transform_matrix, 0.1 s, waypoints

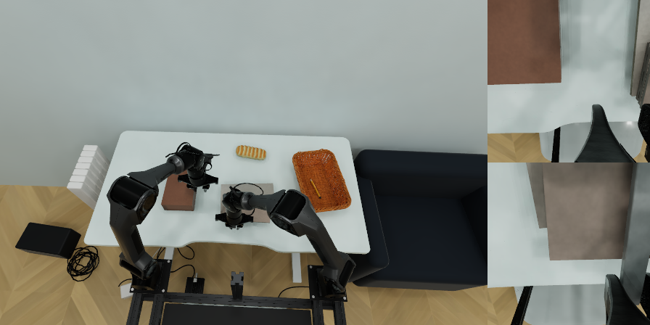R 197 27 65, -9 0 -100, -2 -100 1, 18. L 300 162 188, 0 0 -100, -2 -100 0, 31. Camera -159 -10 1138, 52 1 -85, 4 -100 1
right matrix: 0.996 -0.021 -0.092 0.197 -0.022 -1.000 -0.005 0.027 -0.092 0.007 -0.996 0.065; gripper: 0.018
left matrix: 1.000 -0.020 -0.001 0.300 -0.020 -1.000 0.000 0.162 -0.001 0.000 -1.000 0.188; gripper: 0.031

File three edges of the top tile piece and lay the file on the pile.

right matrix: 0.995 -0.030 -0.090 0.197 -0.030 -1.000 0.010 0.029 -0.090 -0.007 -0.996 0.059; gripper: 0.003
left matrix: 1.000 -0.017 0.000 0.300 -0.017 -1.000 0.002 0.161 0.000 -0.002 -1.000 0.188; gripper: 0.032
